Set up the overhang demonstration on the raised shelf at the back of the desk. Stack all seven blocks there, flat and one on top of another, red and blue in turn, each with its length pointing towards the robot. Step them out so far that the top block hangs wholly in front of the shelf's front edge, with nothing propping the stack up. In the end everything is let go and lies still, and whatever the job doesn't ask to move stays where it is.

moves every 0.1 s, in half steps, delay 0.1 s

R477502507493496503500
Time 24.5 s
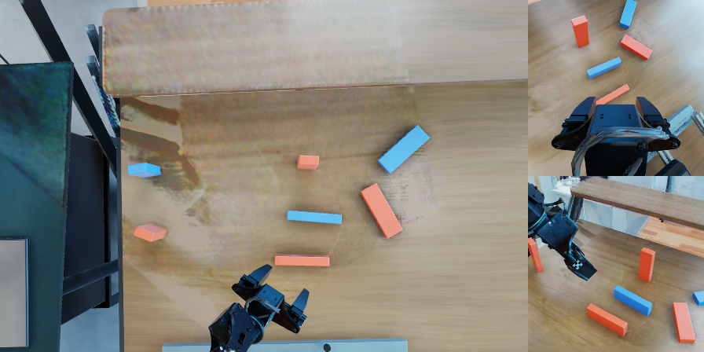C587 R503671221541584535416519552056

R454508510488494509500
R436508517484494511500
R427506519480496514500
R428506522479496515500
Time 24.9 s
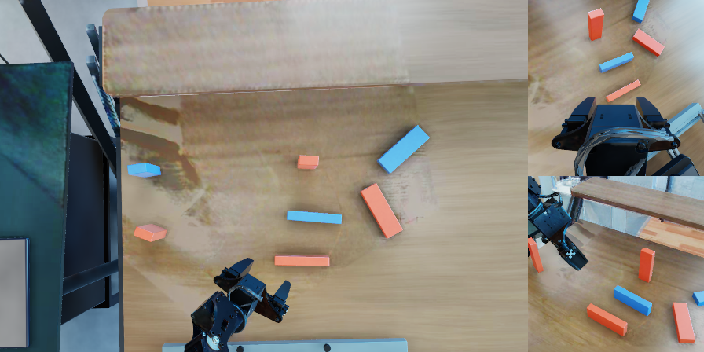C587 R493671225534590528413519546056

R428506522480498518500
R427508523480498518500
R429508520481498516500
R429510520480498518500
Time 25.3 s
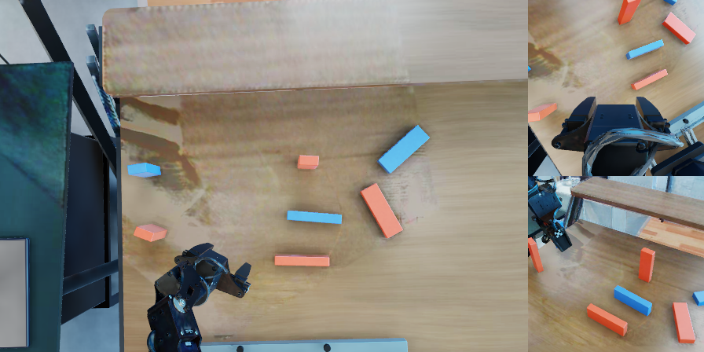C587 R480671230523596517410514542056

R426510521479498520500
R435510519480500518500
R435512519480498518500
R430516518478496521500
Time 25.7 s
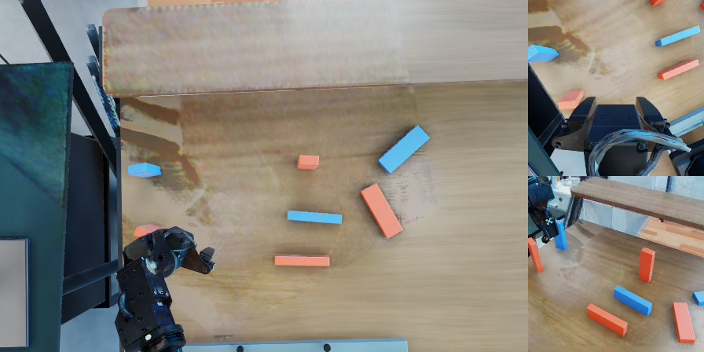C587 R467672235511599504408508539056

R442516514481496516500
R451522512482498515500
R454526510479500515500
R460526508481500512500
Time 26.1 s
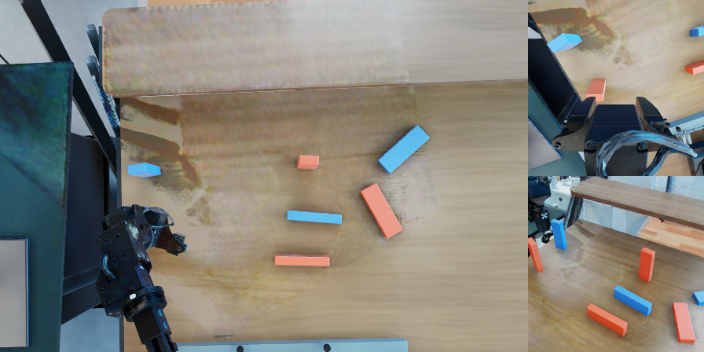C587 R457675238500600492406503535056

R471520506485500509500
R481522500486500508500
R488524497487502506500
R492522498488504504500
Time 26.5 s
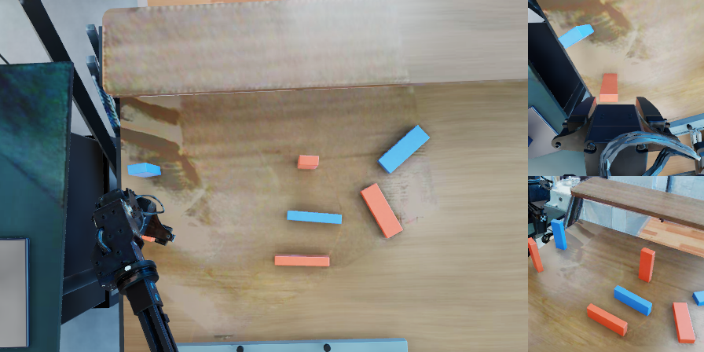C587 R453679239495599484406501533056

R494518499488504504500
R494518499488504504500
R496518500489504503500
R496518500489504503500
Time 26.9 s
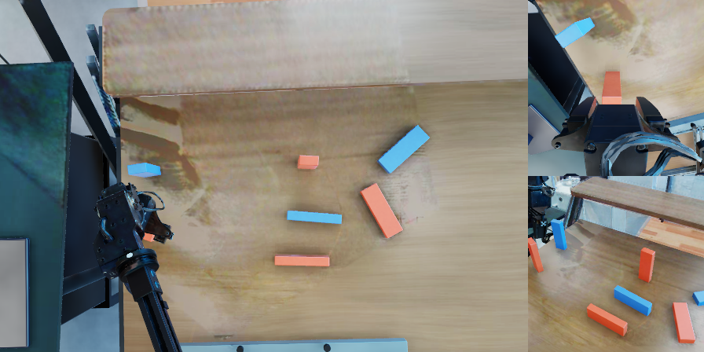C587 R452682239494597477406502533056

R498514499491504504500
R498506499495504504500
R499504497
hold
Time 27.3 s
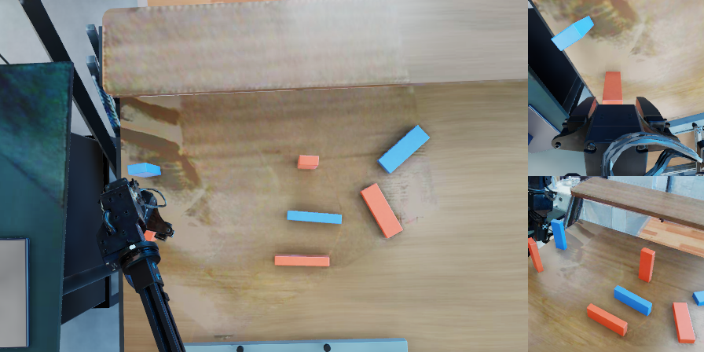C587 R452683239493597476406502533056

hold
hold
hold
hold
hold
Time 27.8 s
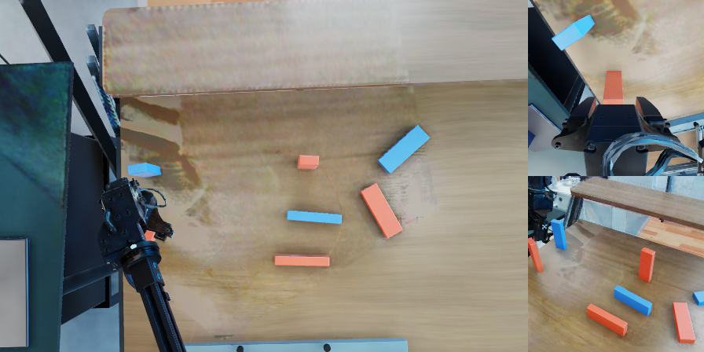C587 R451683239492597475406501534056

hold
R498526499
R498554496498500503500
R496560495
R500554493496502500500
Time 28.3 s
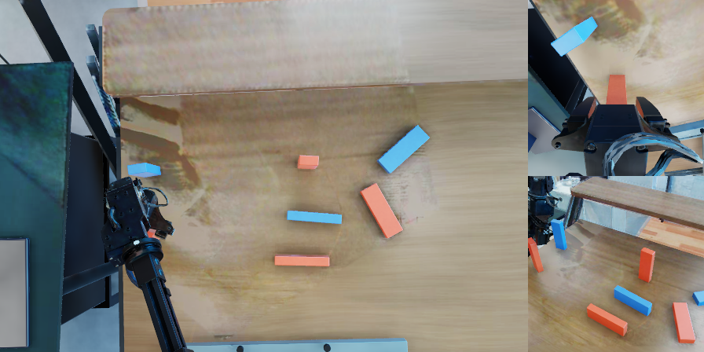C587 R450690239490596475406499535056

R499534495
R499524495
R499512497499500502462
R499508497499498502462
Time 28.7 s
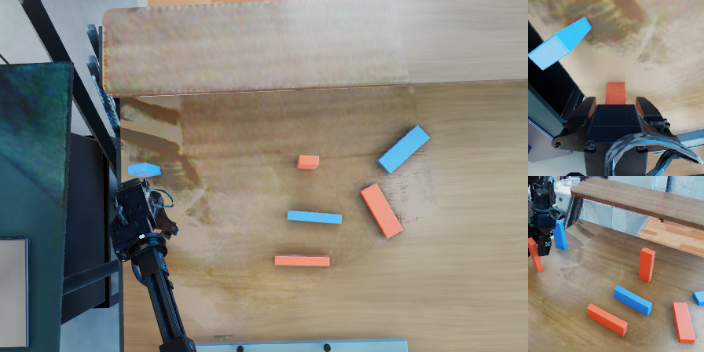C587 R450695239489596474407499536044

R498502499502498501475
R500502500500500500490
R500502500502500501490
R500502500502500501490
R504482505511496502490
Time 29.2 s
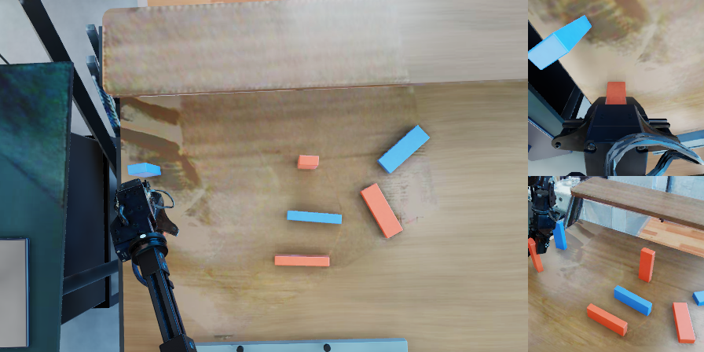C587 R450695239489596474407498535029

R506462509521494504490
R516450517531496507490
R521442527537496509490
R531446533538498507490
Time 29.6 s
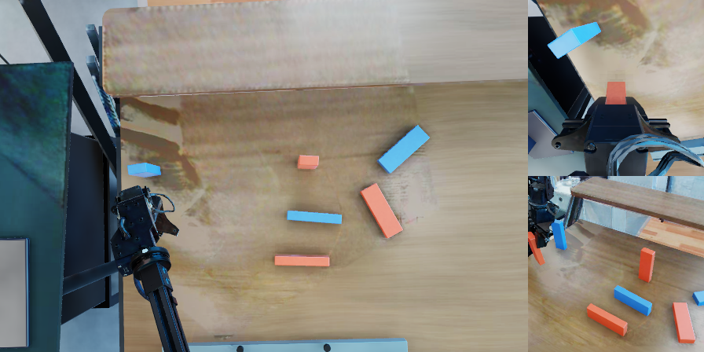C587 R453687242483598494406486531029

R536450536539500505490
R540452538540500503490
R543454541540500503490
R544456543539500501490
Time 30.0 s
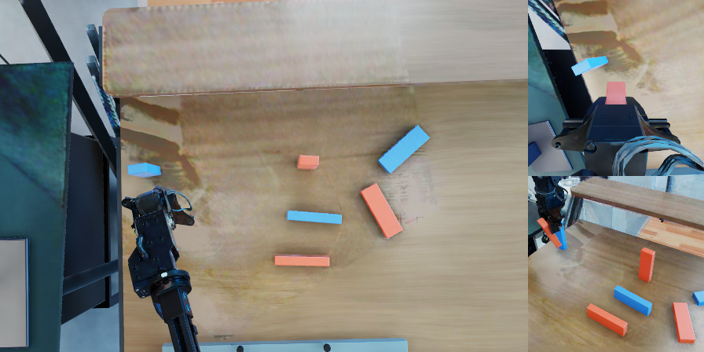C587 R459680249480596518407475526029

R545458542538500500490
R546458544540500499490
R549460546540500496490
R549460546538500495490
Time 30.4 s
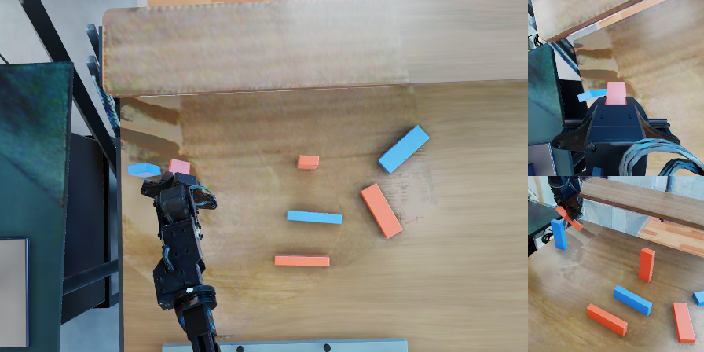C587 R468673259481588544406470518029

R550460549539502493490
R551466550538502491490
R551470550537500490490
R534480533520500494490
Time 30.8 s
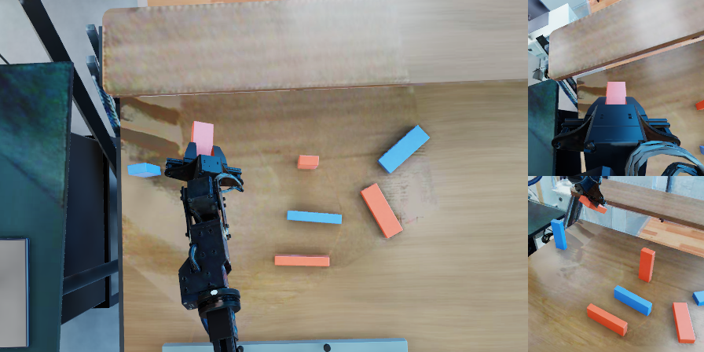C587 R477666269485573567405471510029

R534482533520502494490
R538474545530500490490
R532480531521500492490
R537488532521502489490
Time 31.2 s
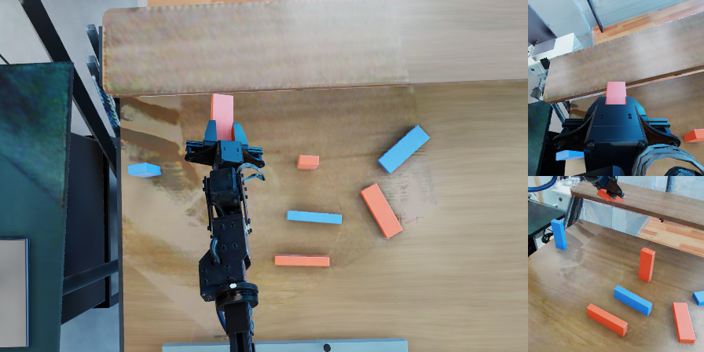C587 R485664275489564576404475508029

R542480547529500487490
R535488535520502491490
R540490538521502489490
R542488549527500486490
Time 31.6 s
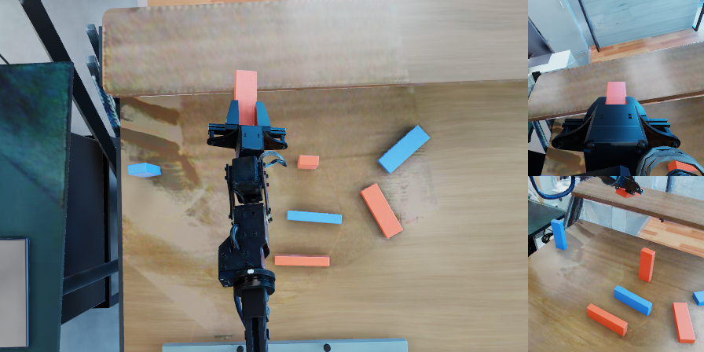C587 R491661282493550586402482503029

R536496541519502488490
R536510536517500487490
R530516539519498488490
R531522538515500488490
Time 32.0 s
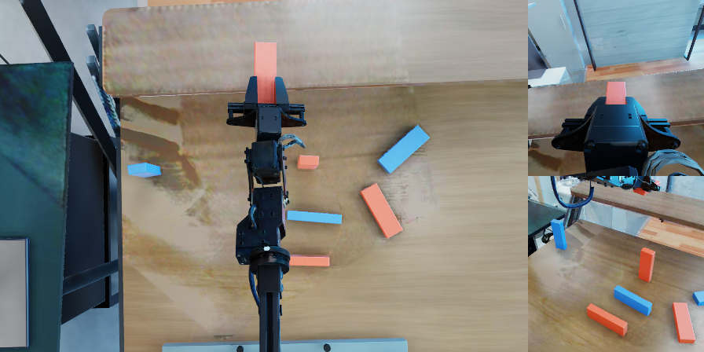C587 R499663292498537593400492501029

R525514527511500490490
R515514518509498494490
R508516514506498494490
R505520510503498495490
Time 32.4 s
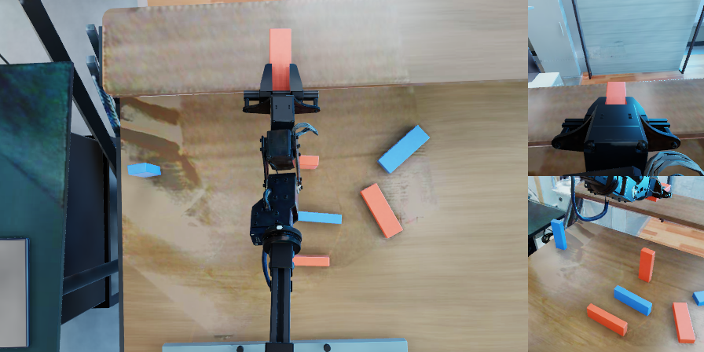C587 R502667295499533595400496500029

R502514508
R502510508503498495490
R505508508503498495490
R505508508502498497490
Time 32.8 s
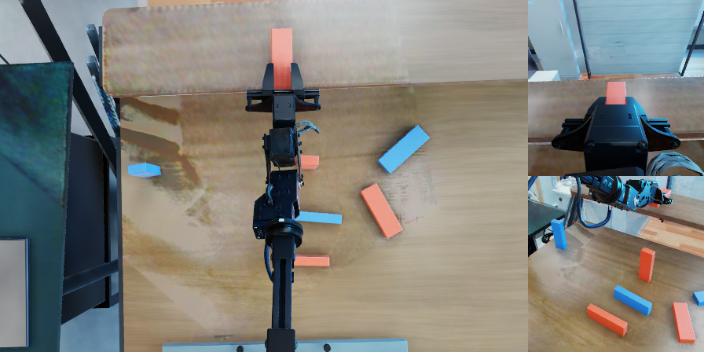C587 R502670296498531595400499499029

R505510508504498498490
R503504507
R502502504
R501494503
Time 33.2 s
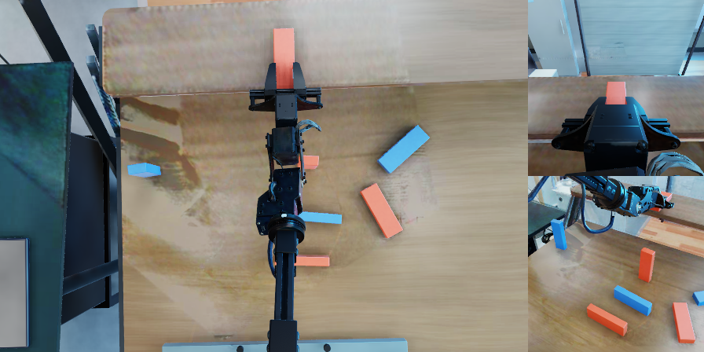C587 R503672297498530595400500498029

R501494503
R499494502
R501492503
hold
R500496500
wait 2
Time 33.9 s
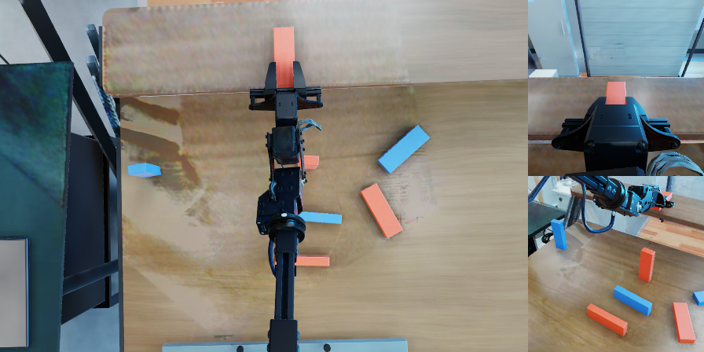C587 R503672297498530595400501497029

R501506503
R499512502501500498490
R499514502
R497516501
R497514501500498500490
R497506501
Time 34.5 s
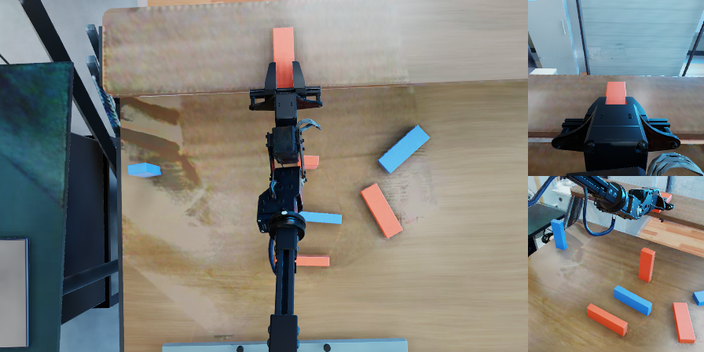C587 R503674297497529596400502497029

hold
hold
hold
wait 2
R500502500500500500528
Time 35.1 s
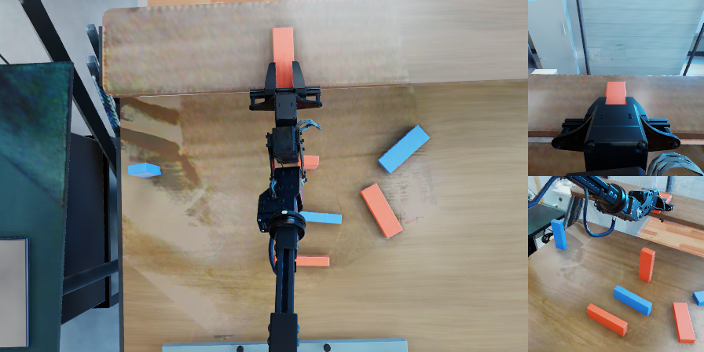C587 R503674297497528596400502497029

R500500500500500500528
R500500500500500500520
hold
R488484488502498501500
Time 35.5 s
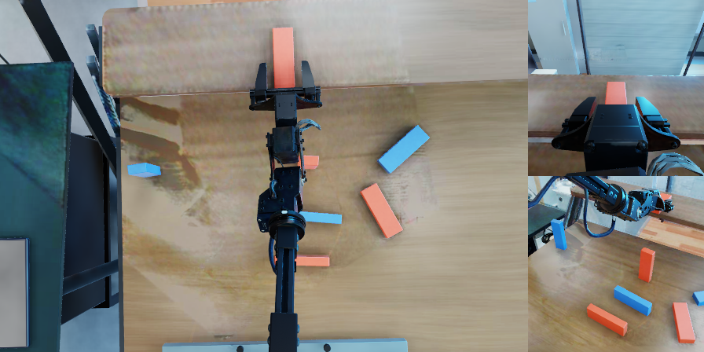C587 R503674297497528596400502497055

R479468478503496499500
R462456467491496504500
R446462458475496506500
R449470469479496504500
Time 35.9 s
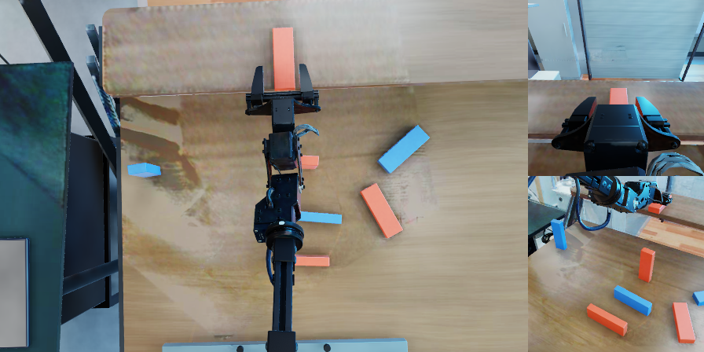C587 R499667293496534594400500495055

R443476474479494504500
R436484470472492504500
R438480474480492502500
R435486472477492503500
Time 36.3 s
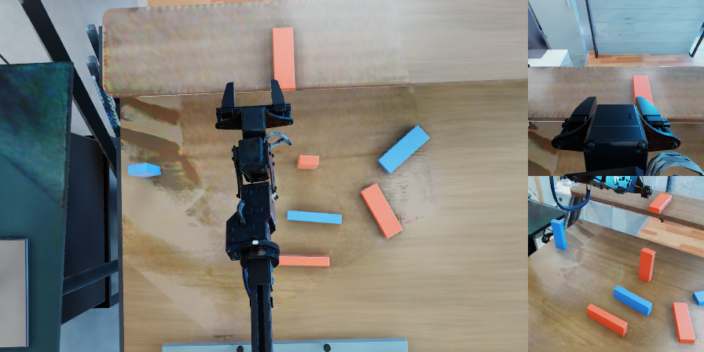C587 R489666287492550586400497492055

R432498465468492502500
R445492476479492499500
R442500476479492499500
R439514470468492499500
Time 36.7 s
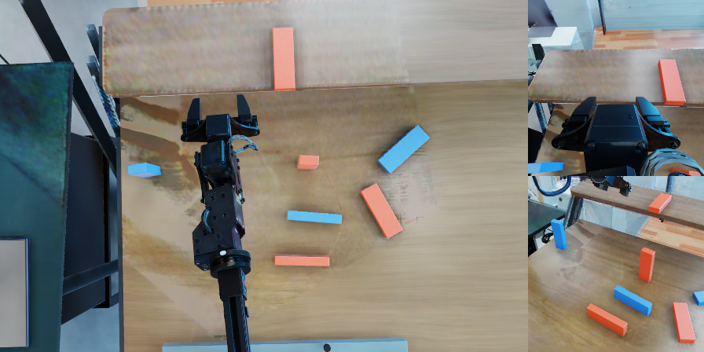C587 R480667282490566575401494492055

R451508477478492498500
R446506477479492499500
R438516467467492496500
R448510478478492498500
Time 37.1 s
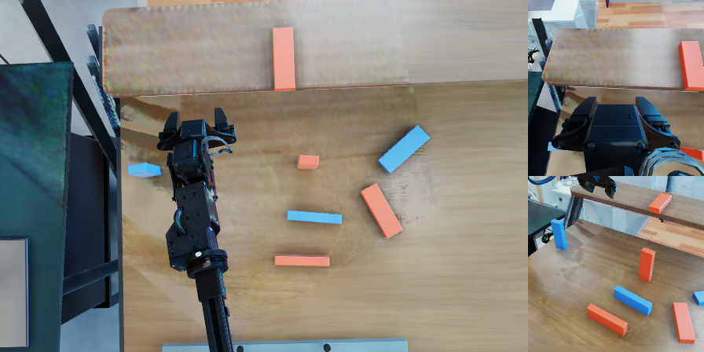C587 R471668277489579560401494489055

R443510474478492498500
R438518467466492494500
R451512477477494495500
R445516476477492495500
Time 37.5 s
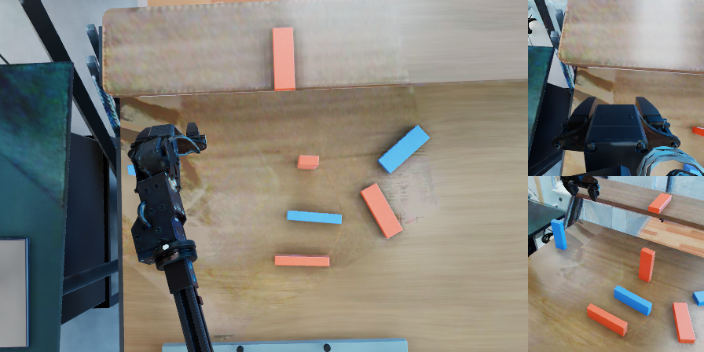C587 R461671272489588546401495486055

R443520467469492493500
R455518477477494495500
R455522477480492495500
R461522479478494494500
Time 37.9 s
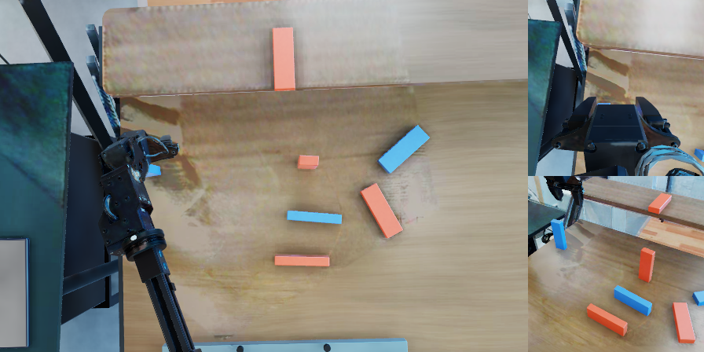C587 R453674268492595530401497484055

R463524480478496494500
R470516484484496495500
R477516488488498497500
R483518490489498495500
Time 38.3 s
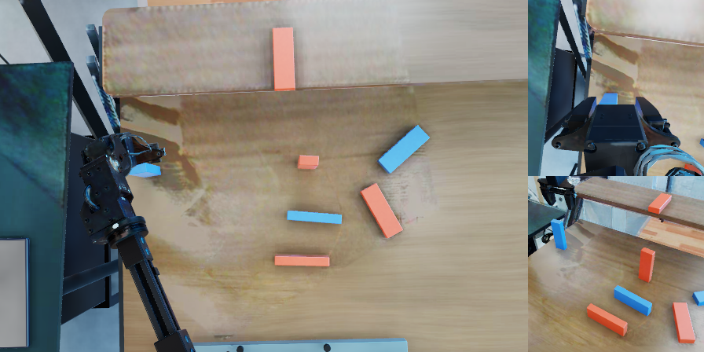C587 R449678266496598518401499484055

R486520489489498495500
R486516489489498495500
R487514490490498496500
R485514491490498496500
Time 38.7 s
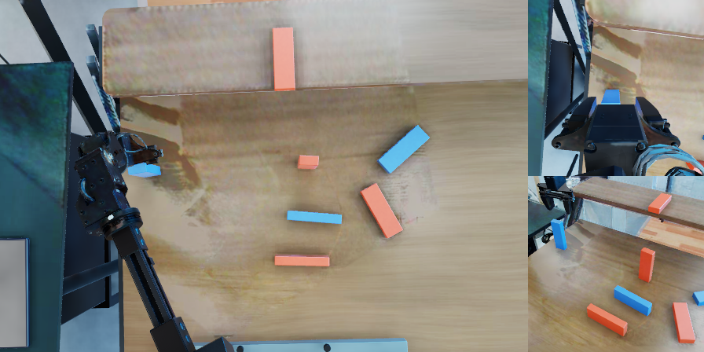C587 R448681265499599512401501484055

R485514491490498496500
R486510492494498499500
R489506491
R491500492
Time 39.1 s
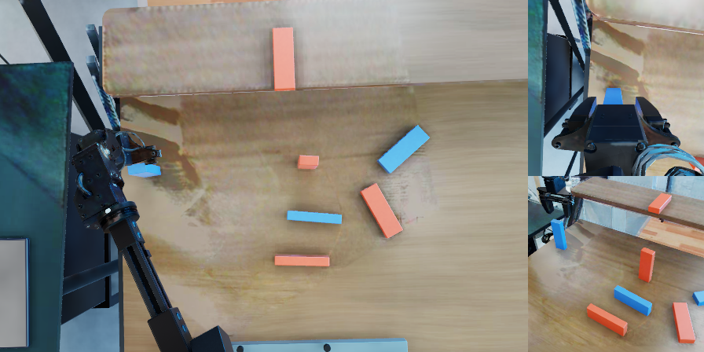C587 R447683265500600509401502484055

R493500493
R493498493
R493498493
R494498494
R498500496
hold
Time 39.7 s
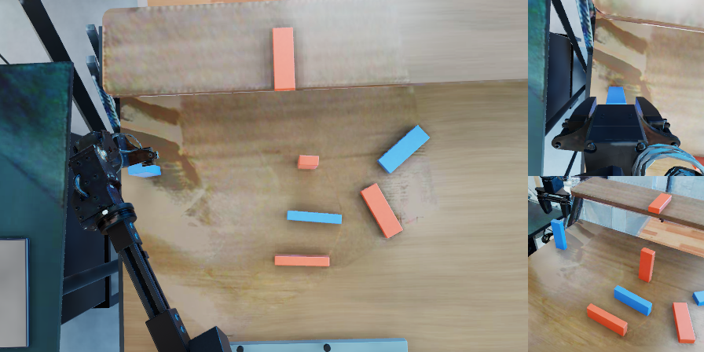C587 R446683264500600508401501483055

hold
R498526499
R503552499
R503558499500502500500
R503560495
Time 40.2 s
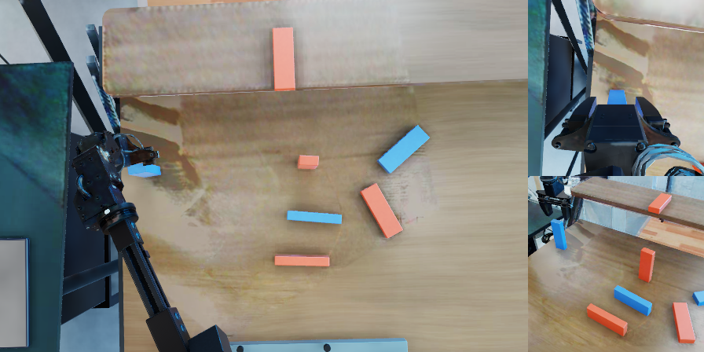C587 R446689265499600509401501484055

R502540497
R503528499
R500516500498500499463
R500508500498502499463
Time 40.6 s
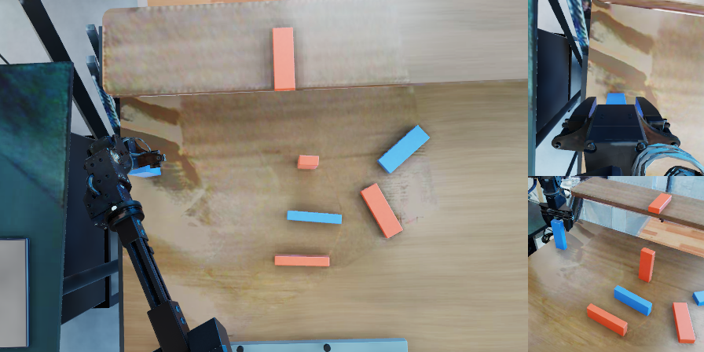C587 R446695264500600508401501484043

R502504501500502500476
R500502500502500501490
R500502500502498501490
R499498502502500501490
R500476500510496504490
R502456501517494506490
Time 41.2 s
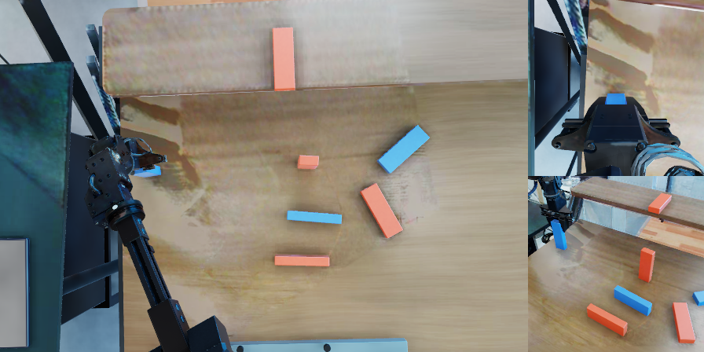C587 R446695264499600509401501485029

R513432498529492511490
R522422495537492516490
R536426491537496516490
R545432495537500516490
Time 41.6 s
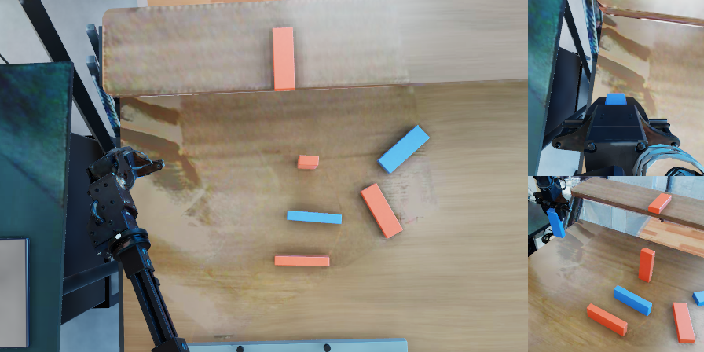C587 R447682262487594530402493479029

R559440503537504513490
R566444510538506511490
R568452516539506510490
R570458519539508510490
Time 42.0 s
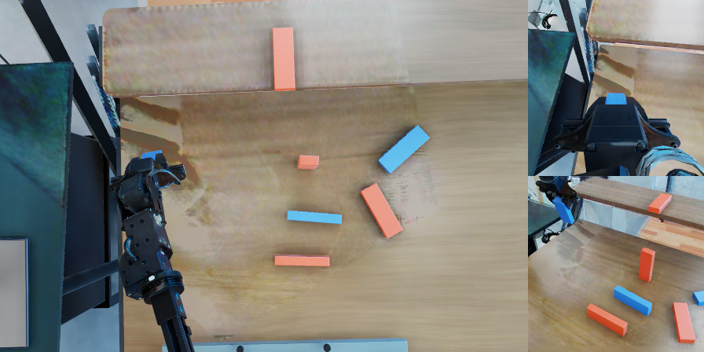C587 R458672264479581554403488480029

R573462523538510507490
R574466524539512505490
R574474529538512502490
R576482533537512501490
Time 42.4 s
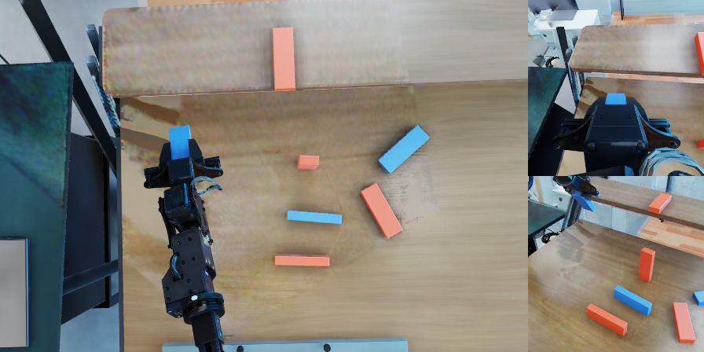C587 R471666269480562576402489483029

R551490520522508502490
R550490521522510499490
R559486534533510499490
R548490525523510500490
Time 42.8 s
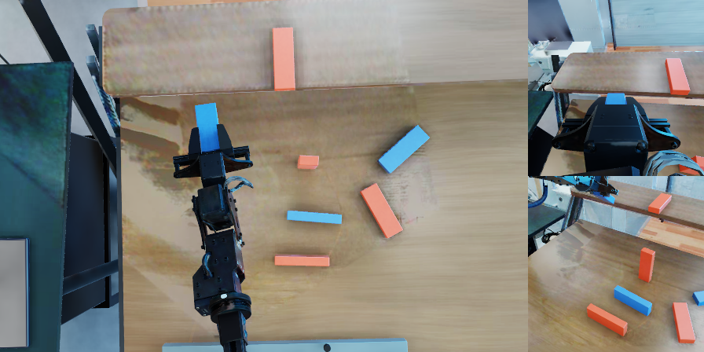C587 R481661275484543589401491486029

R550496526520510498490
R551482539532508498490
R539488528523506497490
R547500531521508496490
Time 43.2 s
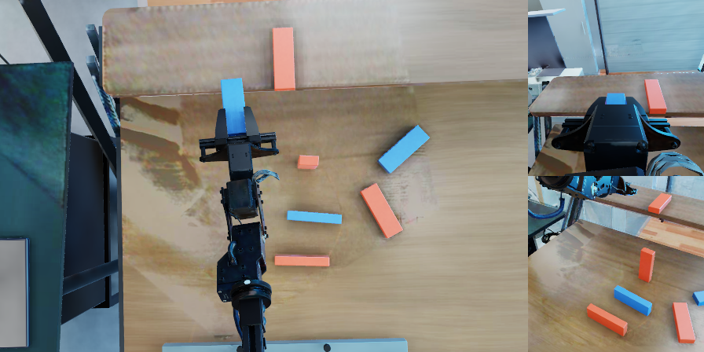C587 R490662280490532594401492492029

R554496542533510497490
R544502532522508495490
R541508530518506494490
R533504534525504494490
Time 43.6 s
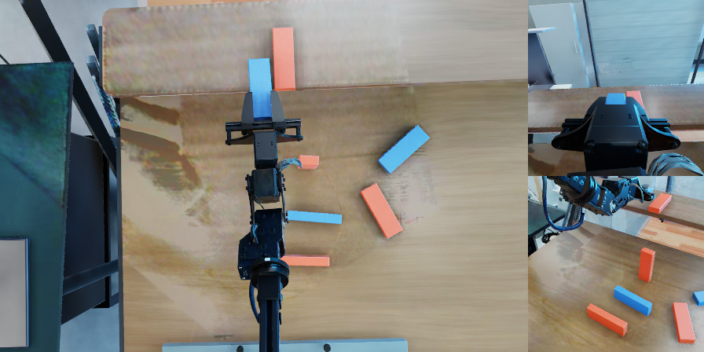C587 R496662286494515599400494494029

R535508535524506496490
R529512522514506497490
R517506518512502496490
R514510516512500496490
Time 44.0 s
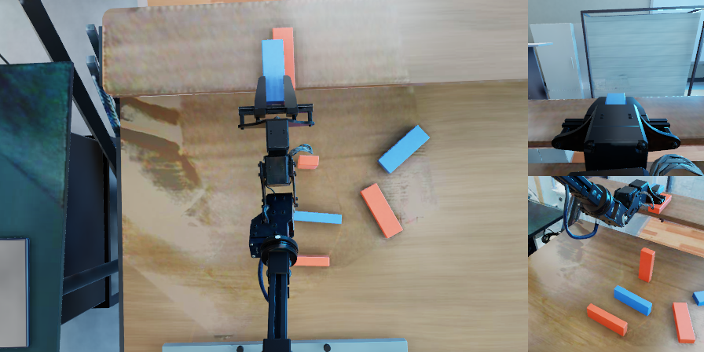C587 R500663291496503600400497496029

R515514514509502496490
R514514511508502495490
R510506511509502496490
R512506512508502498490
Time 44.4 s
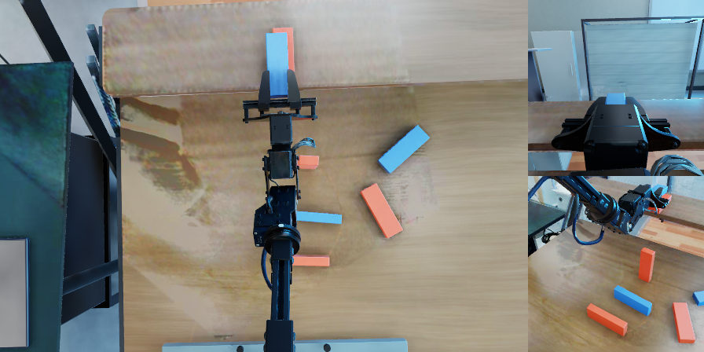C587 R501666294496497600400498496029

R512508512507502497490
R513506510507502497490
R511502505507500497490
R508498502
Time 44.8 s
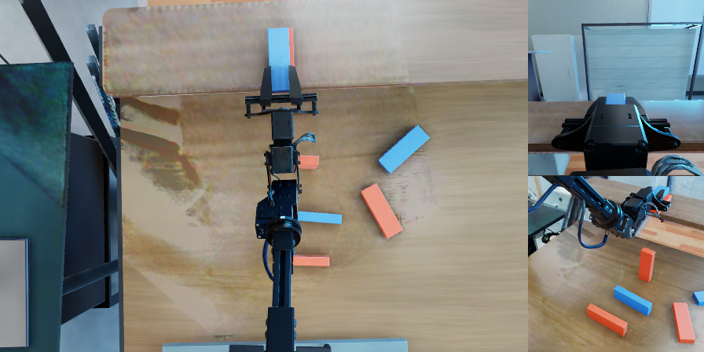C587 R502668295497494600400499497029

R509498501
R508496502
R506496501
R506496501
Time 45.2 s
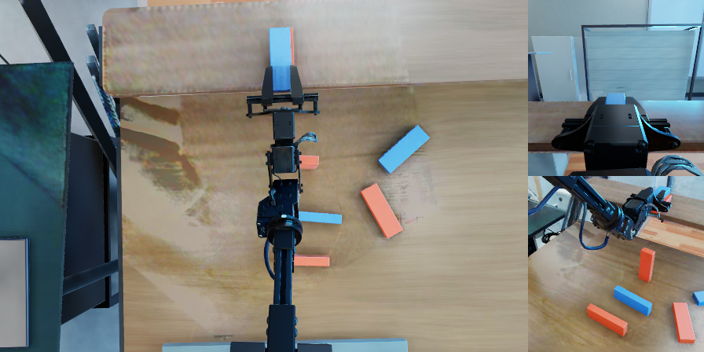C587 R502668295497493600400499497029

R506496501
hold
hold
hold
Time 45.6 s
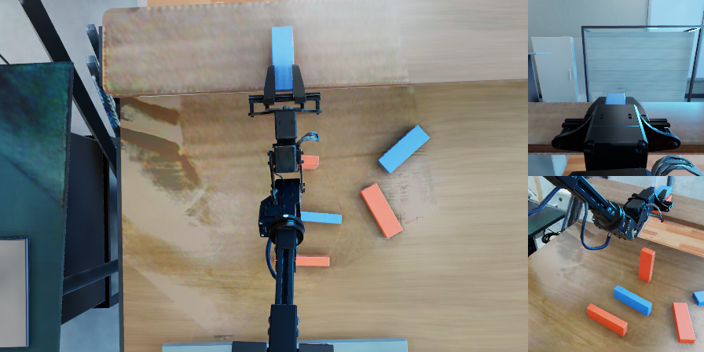C587 R503668296497493600400500497029

R503504499
R503512499
R502514501
R502512501
R500510500
